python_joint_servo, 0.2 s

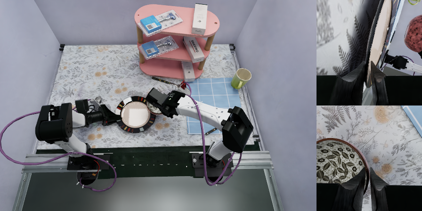R joints 55 89 67 -57 34 94, 235 -87 111, 56 -20 -81, -61 -76 -23, 7. L joints 7 93 17 22 61 -40, 228 171 18, 39 -83 -40, 17 -36 92, 9. Camera -186 -13 970, 46 -3 -89, -2 -100 2
right.servo_j([0.954, 1.548, 1.174, -1.001, 0.595, 1.637])
right.gripper.move(0.007)
left.servo_j([0.121, 1.627, 0.300, 0.376, 1.058, -0.690])
left.gripper.move(0.009)

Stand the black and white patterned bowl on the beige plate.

right.servo_j([1.081, 1.769, 1.330, -0.962, 0.655, 1.685])
right.gripper.move(0.000)
left.gripper.move(0.000)
